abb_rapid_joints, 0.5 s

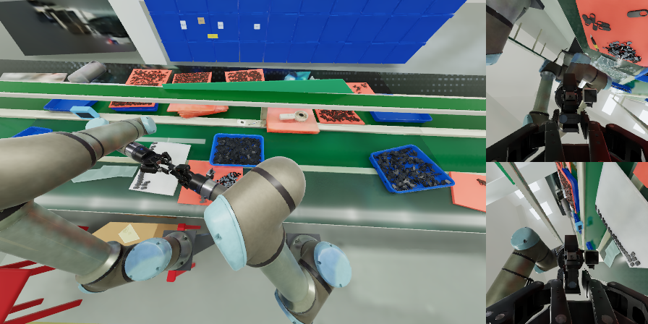R joints 132 -48 120 -253 -67 -64, 321 305 219, 42 91 0, -39 18 -90, 30. L joints 105 -64 102 -38 -140 156, 328 322 220, -42 -91 0, 82 -38 -42, 34. Camera 95 -11 773, 44 1 -90, 2 -100 0
T_ROB_R: MoveAbsJ [132.2,-47.7,120.2,-253.4,-67.4,-63.9], vmax, fine, tool0;
T_ROB_R: g_MoveTo 30.2;
T_ROB_L: MoveAbsJ [105.1,-63.8,101.8,-37.9,-139.6,156.2], vmax, fine, tool0;
T_ROB_L: g_MoveTo 33.6;

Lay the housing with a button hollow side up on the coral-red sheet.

T_ROB_R: MoveAbsJ [131.2,-49.8,124.2,-253.7,-66.3,-63.3], vmax, fine, tool0;
T_ROB_R: g_MoveTo 29.5;
T_ROB_L: MoveAbsJ [105.3,-64.4,104.2,-44.6,-139.3,152.3], vmax, fine, tool0;
T_ROB_L: g_MoveTo 0.3;
